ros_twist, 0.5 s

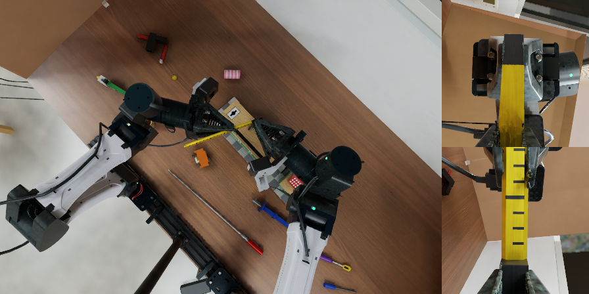R 372 78 335, -2 99 -15, 20 15 97, 14. L 318 124 339, 52 -86 2, 20 14 97, 14. Camera 236 56 911, 7 8 -99, 72 -69 -1

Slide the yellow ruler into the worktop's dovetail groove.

right_twist: {linear: {x: -0.003, y: 0.003, z: 0.000}, angular: {x: 0.00, y: 0.00, z: 0.00}}
right_gripper: {position: 0.000}
left_twist: {linear: {x: -0.003, y: 0.005, z: 0.000}, angular: {x: 0.00, y: 0.01, z: -0.02}}
left_gripper: {position: 0.029}
